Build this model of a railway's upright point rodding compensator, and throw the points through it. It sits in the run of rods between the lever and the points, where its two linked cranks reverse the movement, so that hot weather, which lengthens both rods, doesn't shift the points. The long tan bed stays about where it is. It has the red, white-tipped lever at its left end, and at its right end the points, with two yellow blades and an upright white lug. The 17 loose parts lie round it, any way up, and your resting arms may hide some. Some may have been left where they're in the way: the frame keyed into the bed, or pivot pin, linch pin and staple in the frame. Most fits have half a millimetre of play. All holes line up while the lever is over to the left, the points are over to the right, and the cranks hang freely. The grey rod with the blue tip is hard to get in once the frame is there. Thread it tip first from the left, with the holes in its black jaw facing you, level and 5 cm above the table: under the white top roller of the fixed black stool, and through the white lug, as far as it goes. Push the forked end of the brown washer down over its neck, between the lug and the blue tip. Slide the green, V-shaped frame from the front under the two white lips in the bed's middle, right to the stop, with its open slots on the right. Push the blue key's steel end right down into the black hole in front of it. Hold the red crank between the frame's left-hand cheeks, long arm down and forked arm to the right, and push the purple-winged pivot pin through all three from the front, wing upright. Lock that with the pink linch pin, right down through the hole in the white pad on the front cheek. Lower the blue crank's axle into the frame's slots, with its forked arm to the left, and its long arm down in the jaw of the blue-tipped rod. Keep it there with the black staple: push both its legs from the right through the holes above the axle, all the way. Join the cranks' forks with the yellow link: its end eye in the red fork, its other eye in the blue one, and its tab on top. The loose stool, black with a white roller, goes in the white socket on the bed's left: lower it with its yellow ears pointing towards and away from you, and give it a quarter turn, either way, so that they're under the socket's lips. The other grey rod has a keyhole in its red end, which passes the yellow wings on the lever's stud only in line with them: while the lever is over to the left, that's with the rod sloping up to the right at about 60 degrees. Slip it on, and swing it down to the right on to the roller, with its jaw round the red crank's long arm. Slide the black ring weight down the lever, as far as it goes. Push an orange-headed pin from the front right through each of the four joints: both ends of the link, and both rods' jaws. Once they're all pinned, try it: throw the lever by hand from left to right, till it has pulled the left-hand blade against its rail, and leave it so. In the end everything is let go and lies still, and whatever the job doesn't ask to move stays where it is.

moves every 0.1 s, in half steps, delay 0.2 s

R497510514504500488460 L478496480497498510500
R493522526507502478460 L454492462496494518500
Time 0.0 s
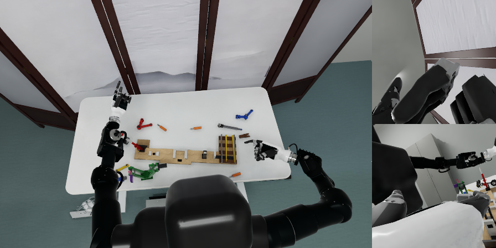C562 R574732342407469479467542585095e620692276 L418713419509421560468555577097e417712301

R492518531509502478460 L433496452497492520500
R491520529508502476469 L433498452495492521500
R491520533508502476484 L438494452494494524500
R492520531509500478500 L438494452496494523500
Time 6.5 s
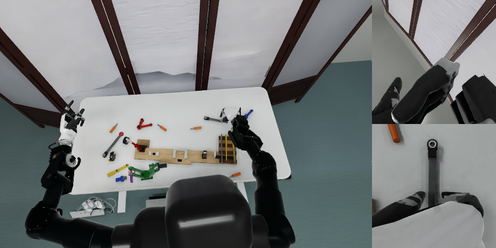C562 R548776409445582513520498598023e572708313 L378705385538443573430534563097e381697265

R499512498
R497510497
R497510497
R499510498
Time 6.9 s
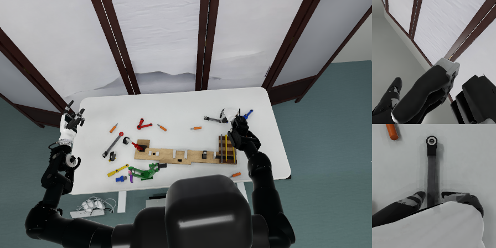C562 R548778409445582513520498598023e568709313 L378705385538443573430534563097e381697265

R499510498
R497510499
R496508499
R494504500
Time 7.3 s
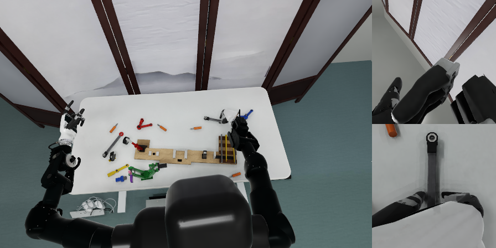C562 R548780408445582513520498598023e565710313 L378705385538443573430534563097e381697265

R496502499
hold
hold
R500502500
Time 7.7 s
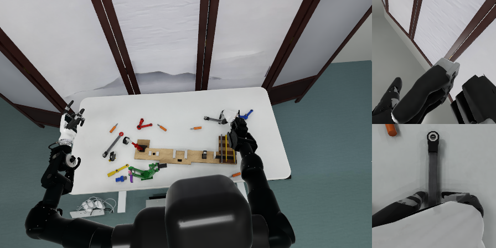C562 R548781408445582513520498598023e562711313 L378705385538443573430534563097e381697265

R500504500
R500504500
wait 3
R500504500
R500506500
R500504500
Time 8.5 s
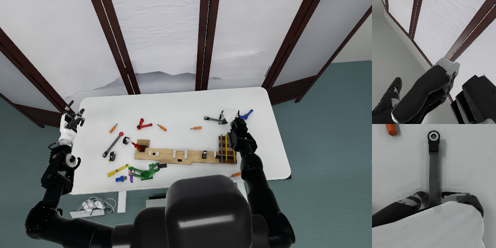C562 R548781408445582513520498598023e561711313 L378705385538443573430534563097e381697265

R500504500
R500504500
R500504500
R500504500
R500504500
R500504500
R500504500
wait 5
R499498498
R499494498
R499494498
R500494500e522496501
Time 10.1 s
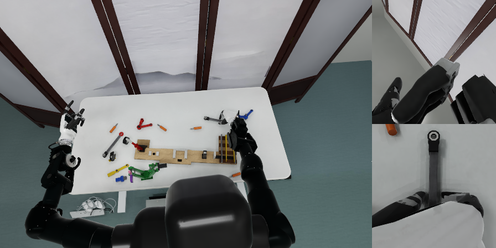C562 R548781408445582512520498598023e563711313 L378705385538443573430534563097e381697265

R503494501e500500500
R503494503e487500500
R502496506e485500501
R502496506e482500502
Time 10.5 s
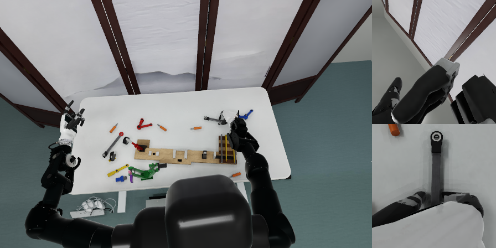C562 R547781407445583512519499598023e566710313 L378705385538443573430534563097e381697265

R501494504
R501494504e492500501
R501496504e487500500
R499496504e485500501
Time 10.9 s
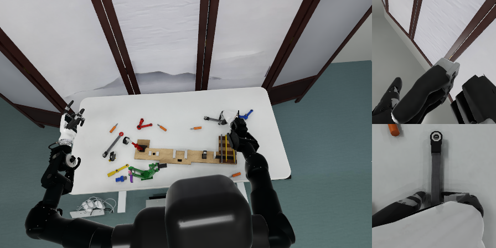C562 R548781407445583512520499598022e566710313 L378705385538443573430534563097e381697265

R497496503e487500500
R496496501
hold
R505498502e487500500
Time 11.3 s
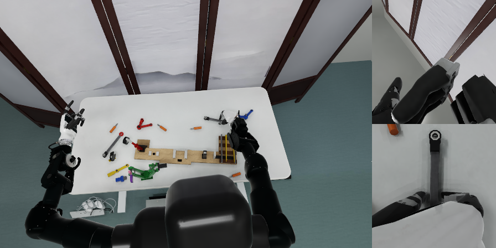C562 R547781407445583512520499598022e566710313 L378705385538443573430534563097e381697265

R504500501e485502501
Re485502501
Re485502501
Re485502499
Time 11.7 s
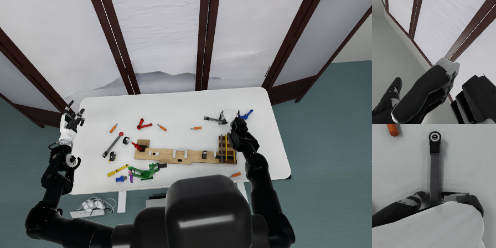C562 R547780408445582512520498598022e566710313 L378705385538443573430534563097e381697265

Re483502500
R500498500500502500479
R498498501500500500479
R500498500500500500495
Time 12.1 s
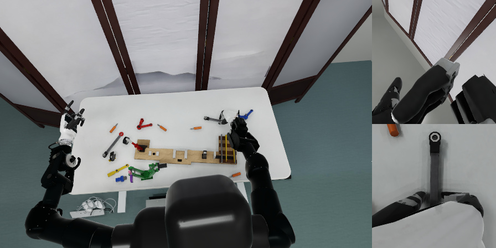C562 R547780408445583513520498598016e567710313 L378705385538443573430534563097e381697265

R499500498500500500495
R498498501500500500494
hold
hold
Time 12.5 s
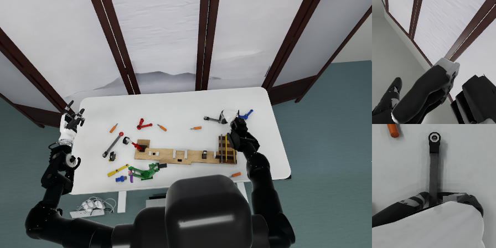C562 R548780408445583513520498598011e568710313 L378705385538443573430534563097e381697265

R496500499
hold
hold
R500482500
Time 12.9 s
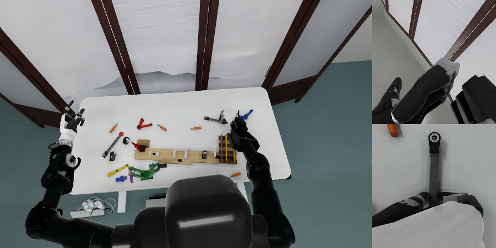C562 R547780408445583513520498598011e568710313 L378705385538443573430534563097e381697265

R500464500
R508452504
R510452505
R508472504
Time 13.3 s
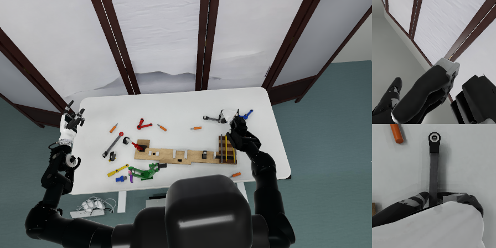C562 R546776407445583512520499598011e573708313 L378705385538443573430534563097e381697265

R505490502
hold
hold
hold
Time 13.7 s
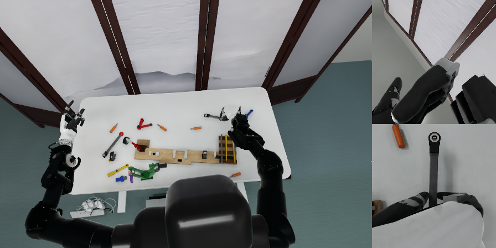C562 R547771407445583513520498598011e577705313 L378705385538443573430534563097e381697265

hold
L515510499496506512460
L530522500493514526460
L541524502493516532460
L544526503493516532468
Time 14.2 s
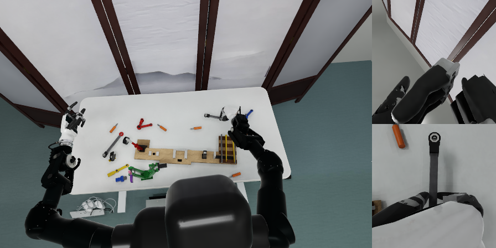C562 R547771408445583513520498598011e578705313 L380707384544448573430531564066e381697265

L552528502492516531485
L554528502492516531500
L558530502493516532500
L561530503493516532500
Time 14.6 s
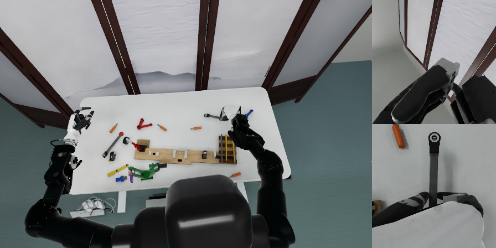C562 R547771408445583513520498598011e578705313 L390714385563466570432518571024e381695267

L539514503495510517500
L542514504495510517500
L553530504493514526500
L544518503495512517500
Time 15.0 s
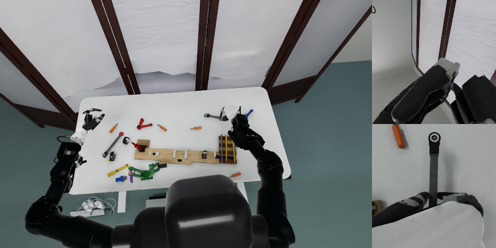C562 R547771408445583513520498598011e578705313 L400720385574483565436509576024e381694268

L544518503497510516500
L556532501494512525500
L550522503496512518500
L548518504495512517500
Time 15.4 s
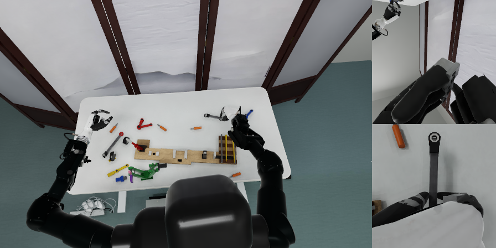C562 R547771408445583513520498598011e578705313 L409726385581499559441503581024e382694271

L556532503492512524500
L550520503496510518500
L550520503498512518500
L555534499494514524500
